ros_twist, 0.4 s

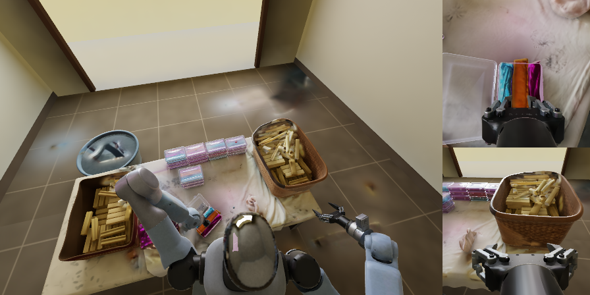R 293 -456 266, 76 31 -58, 36 -93 -2, 103. L 282 172 47, 23 -20 -95, -67 -75 0, 34. Camera -62 59 1238, 62 2 -79, 0 -100 -2

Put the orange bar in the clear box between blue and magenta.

right_twist: {linear: {x: 0.000, y: 0.000, z: 0.000}, angular: {x: 0.00, y: 0.00, z: 0.00}}
right_gripper: {position: 0.103}
left_twist: {linear: {x: -0.022, y: 0.020, z: 0.147}, angular: {x: -0.01, y: -0.01, z: -0.01}}
left_gripper: {position: 0.065}
